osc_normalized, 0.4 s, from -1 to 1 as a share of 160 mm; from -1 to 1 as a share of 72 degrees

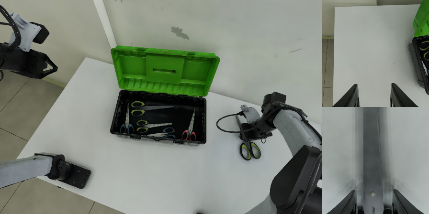R 369 -342 19, -1 0 -100, 47 -88 0, 38. L 270 355 319, 50 2 -87, 0 -100 -2, 32. Camera 78 -60 718, 40 13 -91, 32 -95 0

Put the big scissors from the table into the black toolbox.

[0.002, -0.001, 0.007, 0.000, 0.000, 0.000, 0.23, 0.000, 0.000, 0.000, 0.000, 0.000, 0.000, 0.36]
